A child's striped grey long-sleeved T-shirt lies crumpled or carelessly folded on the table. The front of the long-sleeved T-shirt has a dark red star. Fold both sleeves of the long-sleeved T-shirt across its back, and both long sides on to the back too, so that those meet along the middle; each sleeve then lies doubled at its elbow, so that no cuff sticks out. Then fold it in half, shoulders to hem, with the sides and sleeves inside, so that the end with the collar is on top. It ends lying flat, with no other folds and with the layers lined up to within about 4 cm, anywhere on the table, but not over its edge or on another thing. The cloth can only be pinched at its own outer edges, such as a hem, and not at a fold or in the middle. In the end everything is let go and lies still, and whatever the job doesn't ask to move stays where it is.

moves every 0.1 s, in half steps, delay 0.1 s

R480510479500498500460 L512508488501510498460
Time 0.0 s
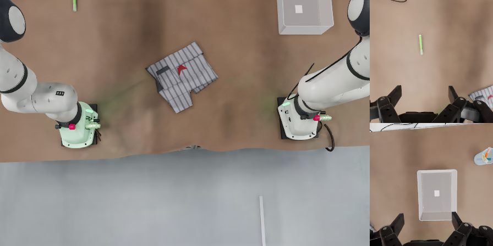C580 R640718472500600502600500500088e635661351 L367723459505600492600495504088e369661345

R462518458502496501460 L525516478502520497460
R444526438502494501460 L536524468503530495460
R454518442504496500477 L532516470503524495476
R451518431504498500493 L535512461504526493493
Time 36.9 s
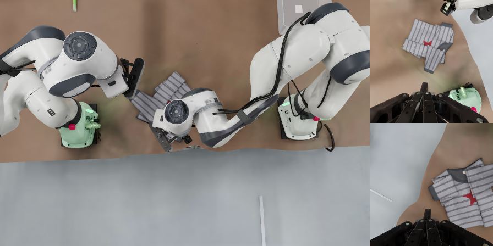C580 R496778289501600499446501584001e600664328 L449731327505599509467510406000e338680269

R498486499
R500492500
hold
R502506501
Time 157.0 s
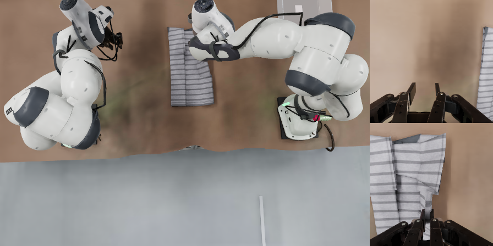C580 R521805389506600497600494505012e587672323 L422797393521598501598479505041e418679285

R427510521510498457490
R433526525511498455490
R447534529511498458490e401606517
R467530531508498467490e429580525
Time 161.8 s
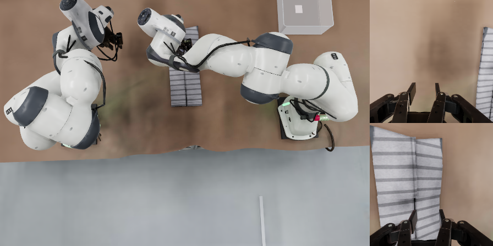C580 R503811391544590502590456505045e562700326 L422797393521598501598479505041e418678285

hold
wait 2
R495472504499496513500
R491444511496492526500
R492444509496490526500
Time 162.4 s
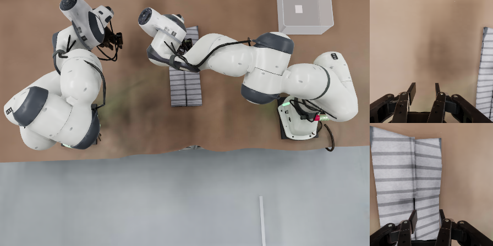C580 R502809392540591503591459505045e564697325 L422797393521598501598479505041e418678285

R510446515492482528500
R527454525490472529500 Le512512496
R542464539489464530500 Le515516495
R554468547489460530500
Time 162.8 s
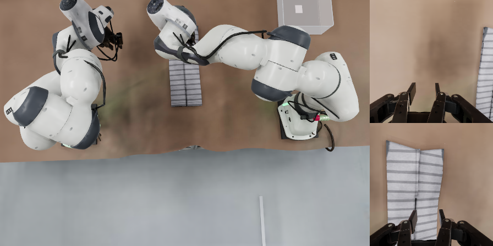C580 R504801396527596503595473517045e572686326 L422797393521598501598479505041e418678285

R559468550488458532500
R556466550488456532500 L502500501
R545468549490456532500 L506500509502508501500
R537470548492458528500 L514500515503516502500
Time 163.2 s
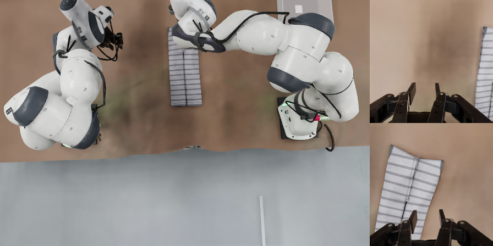C580 R514798404513599502591487539045e581676329 L422797392522598501597478504041e418679285

R519478542497460524500 L528502531508528502500
R504488540499460521500 L543502545511536502500e527504537
R493494538502460520500 L556504555513544501500e526498551
R488500539503460518500e520492533 L562504561514546499500
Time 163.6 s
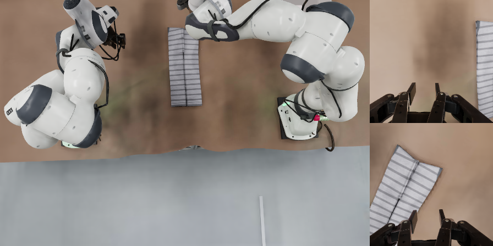C580 R519796409505600502582495557045e588671333 L427797395521598501597479487041e420679287

R489500542503462518500 L565506563514548497500
R487498544503464518500 L569506560512550496500
R490494548503464518500 L571506560510550495500
R488494547503464518500 L574504559511550493500
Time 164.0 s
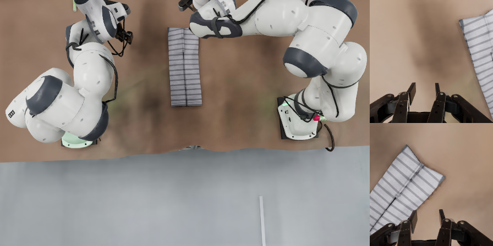C580 R520798413500600503570498571045e590671336 L433798402520598503591482464041e424680293

R487494544502464520500 L577502558511550493500
R486496543502464520500 L575502557511550493500
R486496543504464521500 L576502556511550493500e491474581
R486496543504466521500 L575502554511550493500e492478579
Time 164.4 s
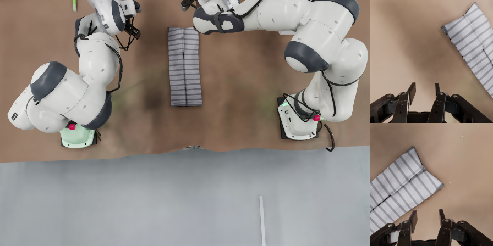C580 R521799418494600504554500584045e591670339 L442799410522598504578485440041e426679301

R487496544502466520500 L576502553511550493500
R487496544502466520500 L574500552509552494500
R488496547502466520500 L574498552510552495500
R487496548504466521500 L572498551510552495500
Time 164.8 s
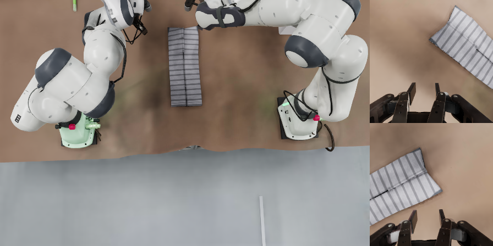C580 R522801423487599503534502594045e592671343 L453800418525597504557489419041e428680311

R487496548504466521500 L570500550512552496500
R486496550504466521500 L569502549511552497500
R484494542501478517500 L549502534508536498500
R483494543502480515500 L544504531507534500500
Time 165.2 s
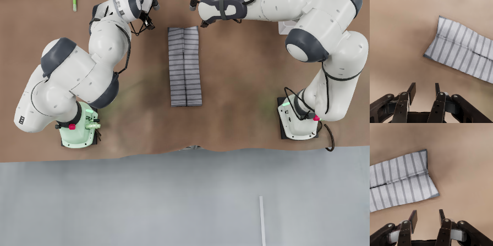C580 R523802426482598501518502598045e593671346 L462800424528596503537492408041e430681317

R479494543502480515500 L538506526506532501500
R476494544502480515500 L537510524506532501500e505508538
R475494541502488513500 L526512518502524504500e504508533
R478494540502490513500 L520512517502520504500
